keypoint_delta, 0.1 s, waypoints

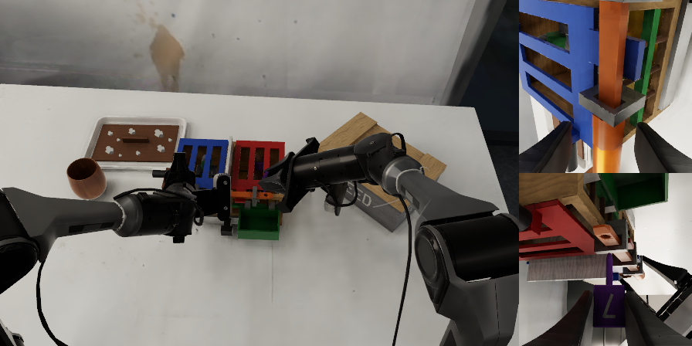R 19 647 518, -75 60 29, -36 0 -93, 21. L -153 702 530, -13 70 70, -3 71 -71, 44. Camera 821, 0 77 64, 100 0 0

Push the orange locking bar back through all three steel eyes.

R501511503493500481508499520 L502492488500503497500497503
